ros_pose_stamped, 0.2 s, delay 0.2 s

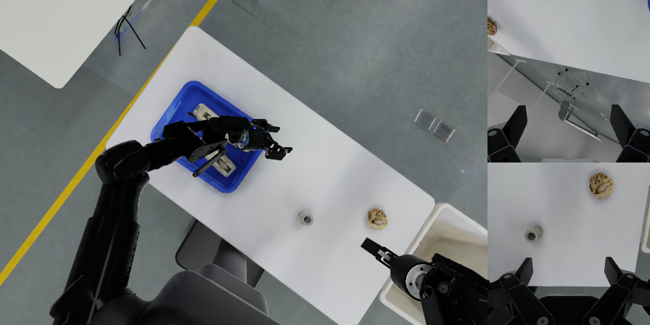R 328 -254 329, 2 0 -100, -3 -100 0, 87. L 465 96 160, 48 -67 -56, 46 74 -49, 87. Camera 306 148 1003, 3 2 -100, 56 -83 0
right_pose: {position: {x: 0.3279, y: -0.2535, z: 0.3289}, orientation: {x: 1.000, y: -0.013, z: 0.009, w: 0.001}}
right_gripper: {position: 0.0874}
left_pose: {position: {x: 0.4646, y: 0.0958, z: 0.1597}, orientation: {x: 0.140, y: 0.872, z: -0.333, w: 0.330}}
left_gripper: {position: 0.0874}

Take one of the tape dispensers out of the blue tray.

left_pose: {position: {x: 0.3772, y: 0.1571, z: 0.1110}, orientation: {x: 0.490, y: 0.800, z: -0.207, w: 0.277}}
